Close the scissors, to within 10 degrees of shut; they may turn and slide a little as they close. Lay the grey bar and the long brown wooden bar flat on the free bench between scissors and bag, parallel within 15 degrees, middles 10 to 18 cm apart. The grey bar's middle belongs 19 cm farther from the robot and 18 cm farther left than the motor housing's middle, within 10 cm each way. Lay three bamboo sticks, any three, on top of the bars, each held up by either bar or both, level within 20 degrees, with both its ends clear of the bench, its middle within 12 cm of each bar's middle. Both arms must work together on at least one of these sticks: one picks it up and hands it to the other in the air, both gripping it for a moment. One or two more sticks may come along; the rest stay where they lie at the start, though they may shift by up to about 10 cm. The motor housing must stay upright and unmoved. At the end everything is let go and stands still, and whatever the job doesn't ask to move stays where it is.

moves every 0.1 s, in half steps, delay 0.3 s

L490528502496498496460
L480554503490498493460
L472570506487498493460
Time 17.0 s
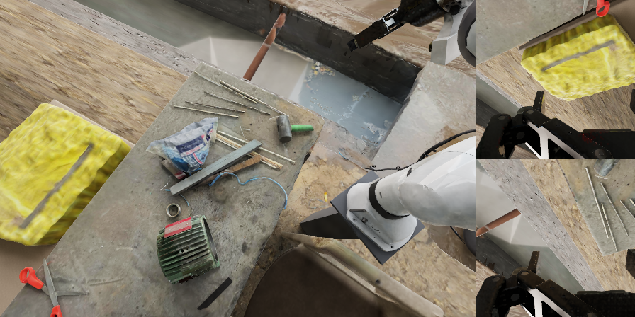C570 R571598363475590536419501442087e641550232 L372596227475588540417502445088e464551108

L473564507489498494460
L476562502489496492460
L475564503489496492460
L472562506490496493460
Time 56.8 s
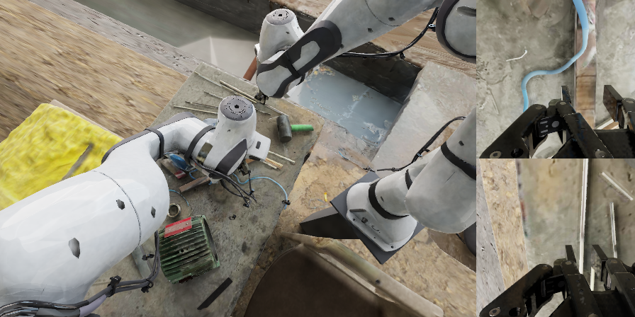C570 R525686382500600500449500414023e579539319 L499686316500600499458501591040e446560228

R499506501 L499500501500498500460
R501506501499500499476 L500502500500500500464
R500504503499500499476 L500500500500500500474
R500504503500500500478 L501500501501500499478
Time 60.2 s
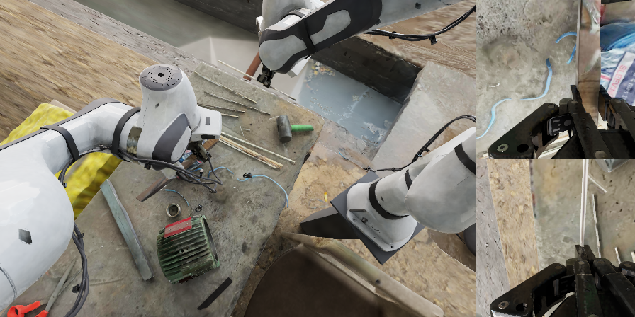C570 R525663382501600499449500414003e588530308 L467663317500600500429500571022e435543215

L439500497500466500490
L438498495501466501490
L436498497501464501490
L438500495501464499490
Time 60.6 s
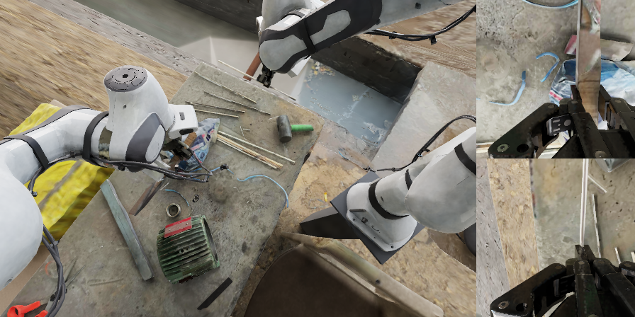C570 R525663382501600499449500414003e588530308 L452663316500600500413500550022e432541212

L438500495501466499490
L436500497500466500490
L438498498501466501490
L439500497500466500490
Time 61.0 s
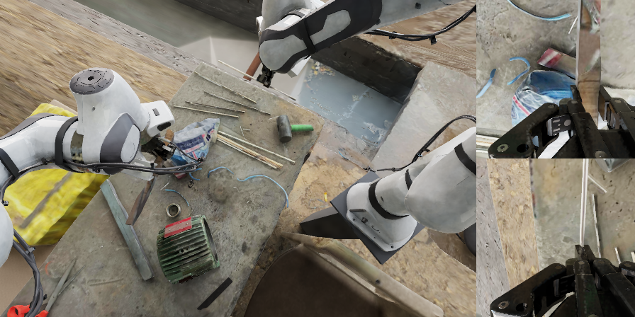C570 R525663382501600499449500414003e588530308 L438663315500600500403500525022e429540210

L438500495500464500490
L438508495500464500490
L439514497500466500490
L448530499503466500490
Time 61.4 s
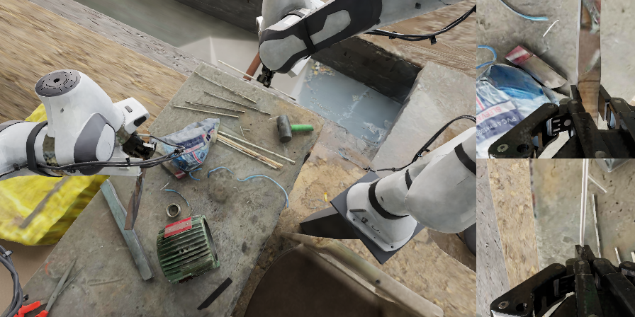C570 R525663382501600499449500414003e588530308 L425663314500600500400500499022e427539209

L453544502503466500490
L469556500500466500490
L476560502500466500490
L490534504501480501490
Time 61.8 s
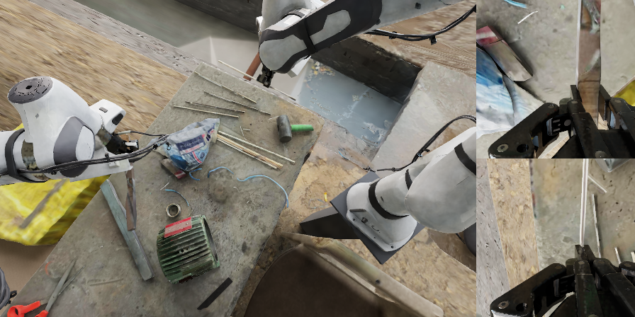C570 R525663382501600499449500414003e588530308 L412667312500600500404500473022e424541211

L499530504501484501490
L500530503500482500490
L497542503500484500490
L496530504501490501490
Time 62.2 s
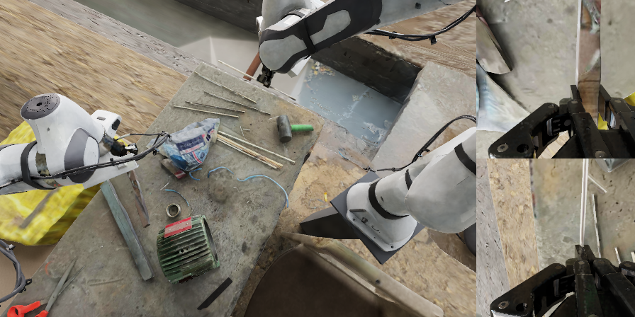C570 R525663382501600499449500414003e588530308 L408677312499600500411500455022e423545216

L499516504
L500512503
L499518501
L497518503
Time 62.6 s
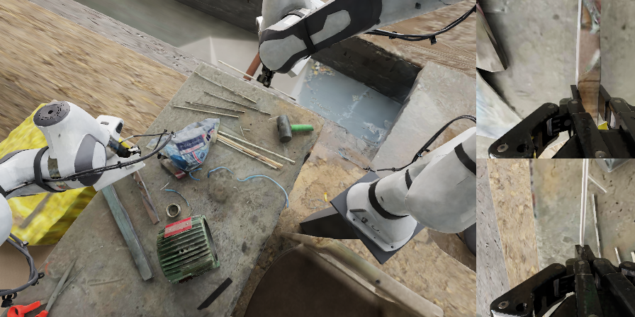C570 R525663382501600499449500414003e588530308 L408683312499600500415499447022e423548219

L499514504
L499512504
L499514504
L497512503
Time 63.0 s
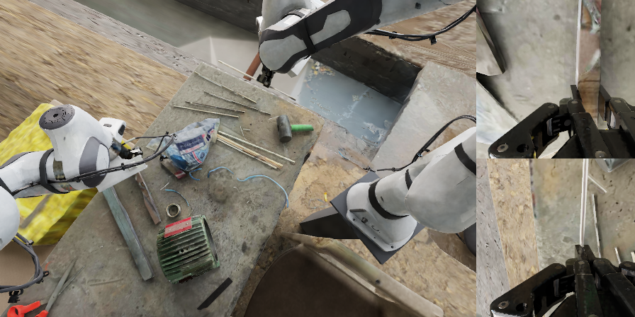C570 R525663382501600499449500414003e588530308 L408686312499600500416499446022e423549220

L497506503500500500519
L497502503500500500519
L499500501500500500519
L499502501500500500510
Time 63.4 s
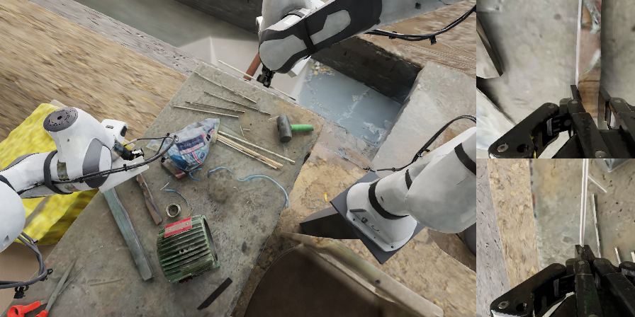C570 R525663382501600499449500414003e588530308 L408689312499600500416499446022e423550221

hold
hold
hold
hold
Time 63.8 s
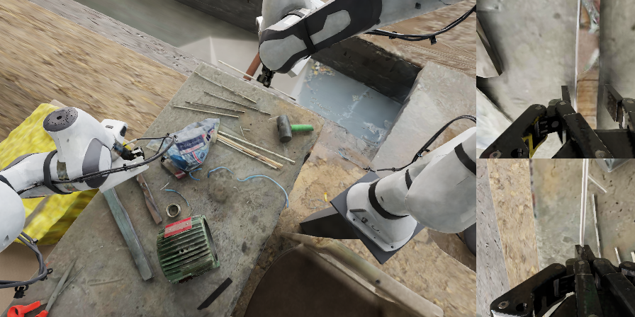C570 R525663382501600499449500414003e588530308 L408689312499600500415499447040e423550221

hold
R483500480500492500497 L501470501503504500500
R466500464500482500497 L501440501504510499500
R468500466500486500497 L501440496504508499500
R473500468500486500497 L501462493506518497500
R468502464500482500497 L501480499510530496500
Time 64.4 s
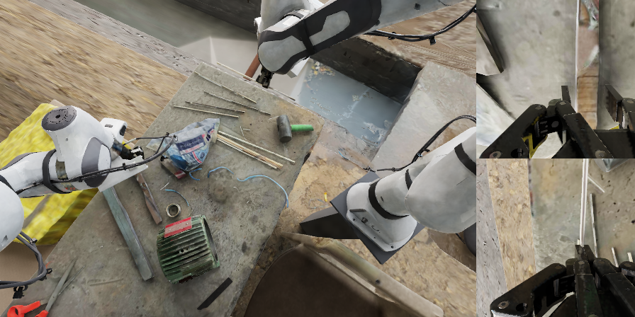C570 R523663380500600499453499412003e588530308 L408686313499600501414500449040e423549220

R453502448500478500497 L501470499513534496490
R453500448500476500497 L500460494513534496490
R461500457500478500497 L504464496513534496492
R457500455500478500497 L506470497513534496500
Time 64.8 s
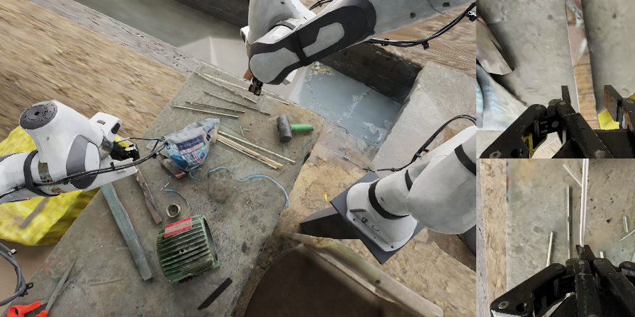C570 R515663372500600499465499406003e586530306 L408677313502600507407504464039e422544214

R454502453501478499497 L504468496513534496500
R453502454501478499497 L506464491513534496500
R456504457500478500497 L507464490513534496500
R456502457500478500497 L507468490513534496500
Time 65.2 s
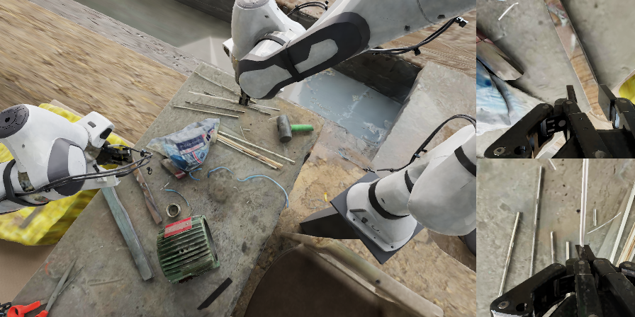C570 R505662361500600499482499402003e584530304 L408670313507599515401509490030e419540208

R457502455500478500497 L511470489513534496500
R454502453501476499497 L511470486513534496500
R454502455500476500497 L515472481513534496500
R454502455500478500497 L518474479513534496500
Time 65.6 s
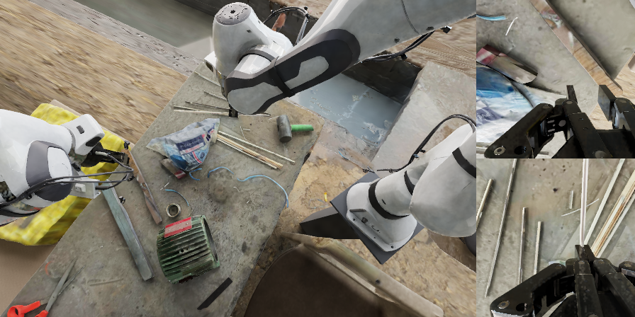C570 R496663351501600499499499400003e581531303 L410663312514597521402511517030e418536202

R456502457500478500497 L520478477513536496500
R454502453501478499497 L519480474511536497500
R453502454501478499497 L521486473511534497500
R454502455500478500497 L522488471513534496500
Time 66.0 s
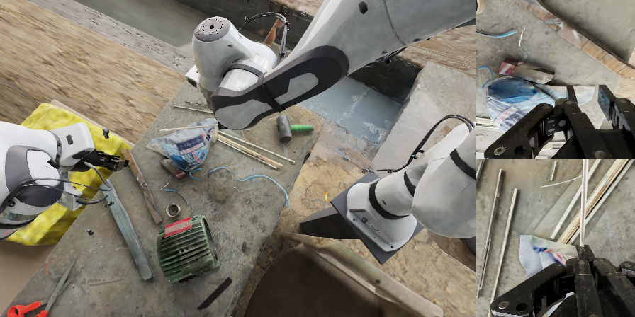C570 R486663341501600499516499401003e578533303 L413657309523594525410511543030e418533196

R454502458500478500497 L522494471513534496500
R456502457500478500497 L519494471513534496500
R453502454501478499497 L522496471511534497500
R453504454501480499497 L524498470511534497500
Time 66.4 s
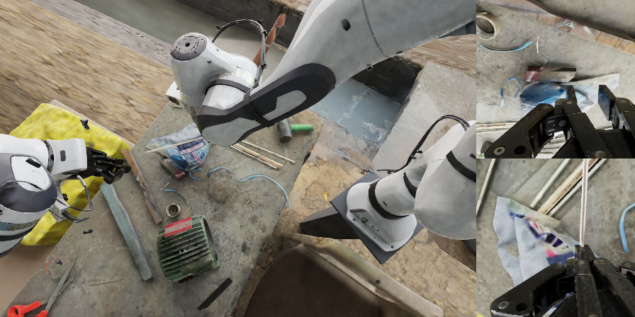C570 R477663331501600499533499406003e573535302 L418655304532591526425508566030e420531192

R471504475500490500497 L512498481507518498500
R477502480 L510498484506516497500
R479500479 L514500483507522498500
R468502466 L514500480508520497500
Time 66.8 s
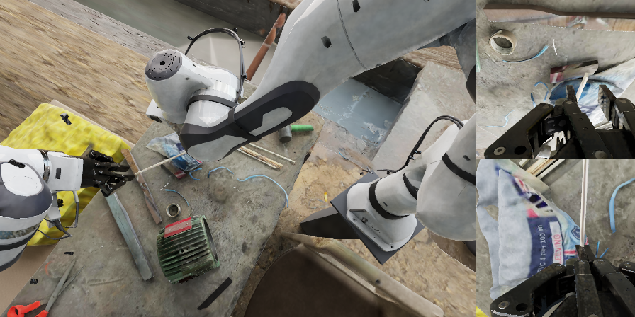C570 R468663321501600499547499412003e568537302 L422654299540588525443503582030e421529189

R481504479 L506498489504510499500
R487504493 L503498494
R489502492
R484502485
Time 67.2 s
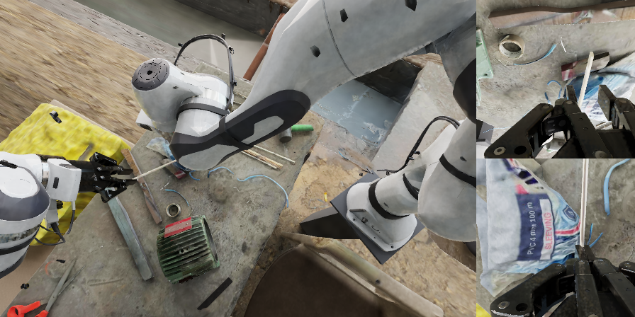C570 R463663316501600499547498412003e566539301 L425654297545586523454500589030e421529188

R487502487 L499502496
R489502492
R489502492
R489504489
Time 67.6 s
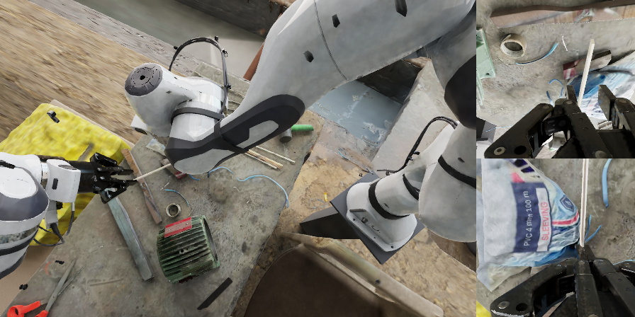C570 R460663314501600499547498412003e564540301 L425654296545586523454500589030e421529188

R490502490
R494502494
hold
hold
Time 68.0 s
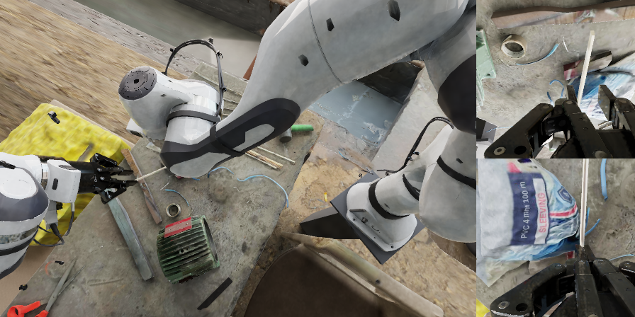C570 R458663312501600499547498412003e563541301 L425654296545586523454500589030e421529188

R500504503
hold
hold
hold
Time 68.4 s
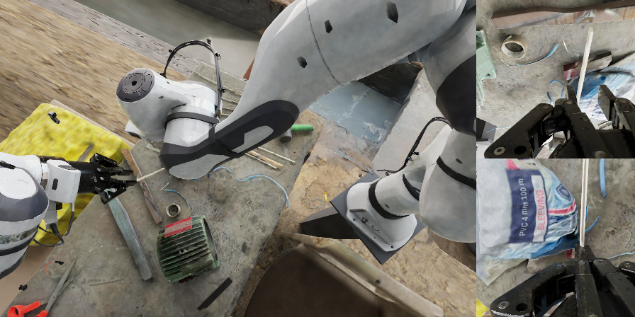C570 R458663311501600499547499412003e562541301 L425654296545586523454500589030e421529188

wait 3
L507514507
L513528513
L513534515
L509526514
L506516511
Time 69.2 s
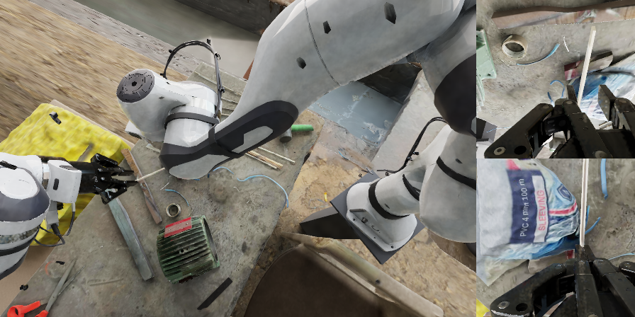C570 R458663312501600499547499412003e562541301 L426655296545586523455500589030e421529189

L507514510
L507516510
L506516508
L506514508
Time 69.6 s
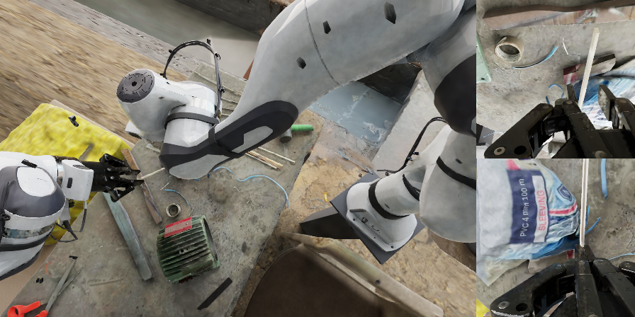C570 R458663312501600499547499412003e562541301 L428660298545586523455500589030e418531192

L504510507
L503508506501500501471
L501508504501500501471
L503508503500500500474
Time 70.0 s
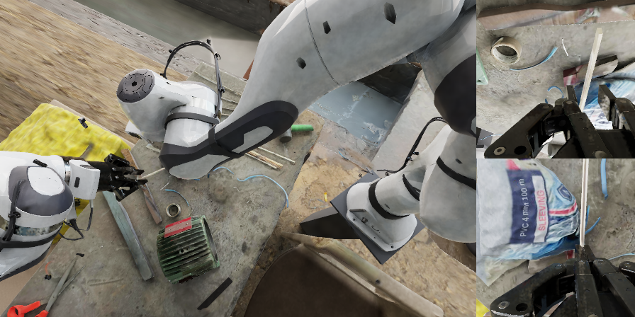C570 R458663312501600499547499412003e562541301 L429663299545586523455500589030e417532194

L500504503500500500484
L499502504500500500495
L499502504
hold
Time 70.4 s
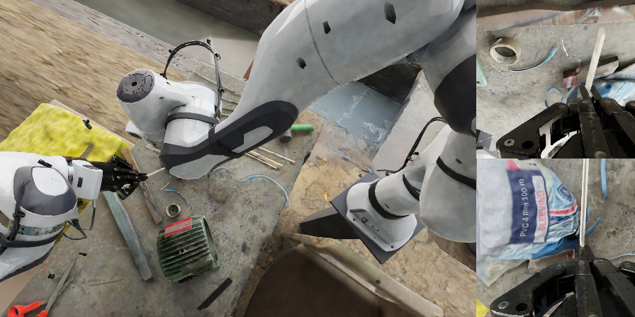C570 R458663312501600499547499412003e562541301 L429664299545586523455500589004e416533195

hold
hold
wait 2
R500498497500498500521
R500498497500498500521
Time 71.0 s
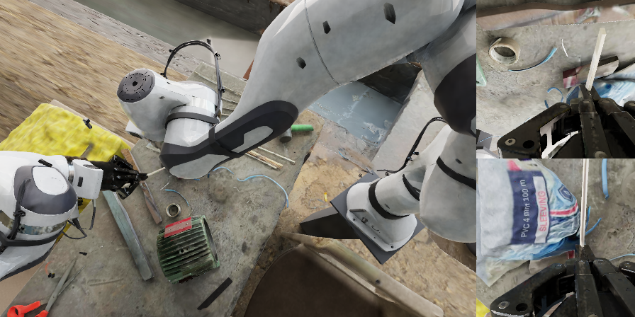C570 R458663312501600499547499412003e562541301 L429664299545586523455500589003e416533195

R500498497500500500519
R501500501500502500510
R523486517 L479500482
R544472529 L450498468
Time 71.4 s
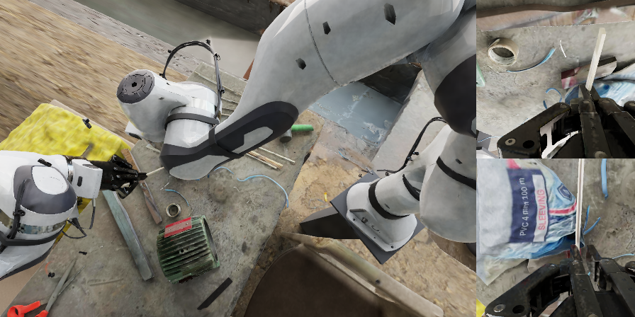C570 R458663311501600499547499412017e563541301 L429664300545586523454500589003e416533195

R556468543500508500529 L433496460
R551480545500518500529 L440494464
R540500553500522500527 L447498465
R535506559501522501518 L443498464
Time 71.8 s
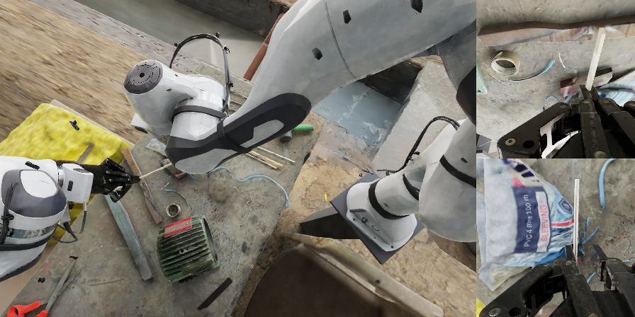C570 R463659315501600499546499411025e567538300 L422664297544587523454500589003e415532194

R529512562501522501510 L440496464
R528516560500522500500 L443496464
R523520562500522500500 L443498464
R519522563500522500500 L442498463
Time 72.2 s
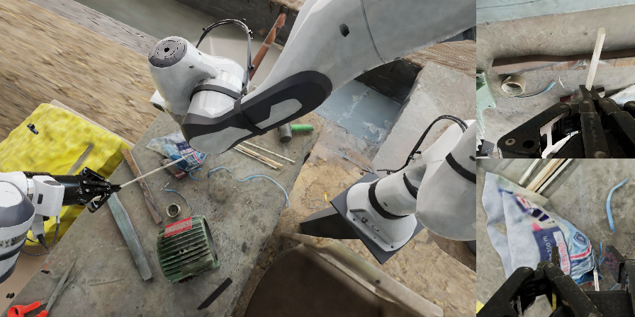C570 R472659326501600500531499405052e572535301 L409664290544587523454500589003e414531191

R518522562501522501500 L443504464
R521522562501522501500 L444510465
R521520565500524500500 L453530471
R522522563499524501500 L460546478
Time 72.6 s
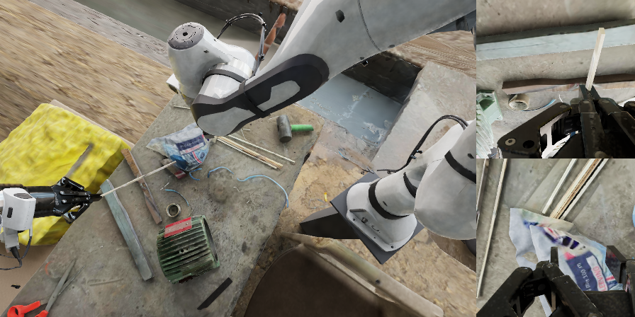C570 R478662339501600499514499401053e573536304 L396664283544587523454500589003e411531188

R519522563499522501500 L476560488
R519522563501522501500 L486564495
R516518558501520501500 L496556499
R512516548500516500500 L499542501
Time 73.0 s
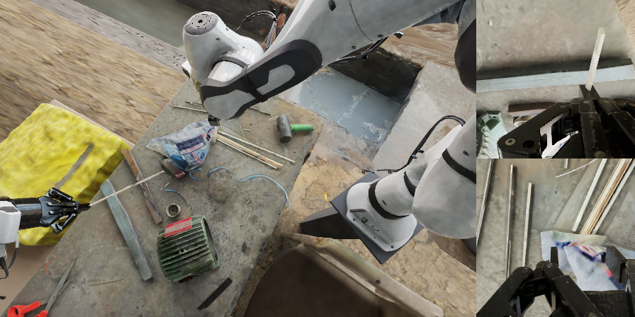C570 R483667352501600499497499400053e572537308 L387671277545587523454500589003e405534190

R512514539500512500500 L501528501
R505508524500506500500 L503512500
R504506518 L501506499
R503506520
